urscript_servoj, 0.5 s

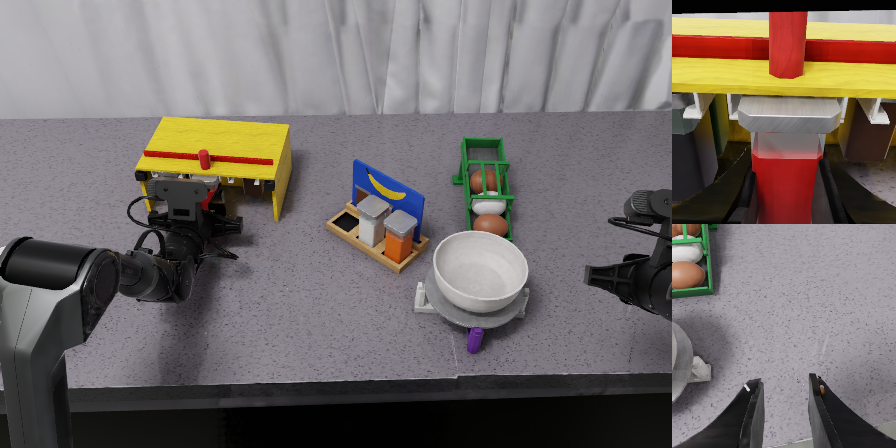R joints -25 45 -50 15 54 -18, 232 -351 186, 73 -14 -66, -18 -98 0, 23. L joints -11 115 -56 -6 -45 2, 529 206 42, 98 -11 -16, -11 -99 0, 32. Camera -251 0 726, 72 0 -69, 0 -100 0
servoj([-0.4428, 0.7781, -0.8755, 0.2576, 0.9413, -0.3137]) # right
rq_move(195) # right
servoj([-0.1921, 2.0083, -0.9853, -0.1052, -0.7914, 0.0424]) # left
rq_move(173) # left

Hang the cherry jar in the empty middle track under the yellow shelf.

rq_move(194) # right
servoj([-0.1883, 2.0403, -1.0551, -0.1021, -0.7567, 0.0481]) # left
rq_move(255) # left
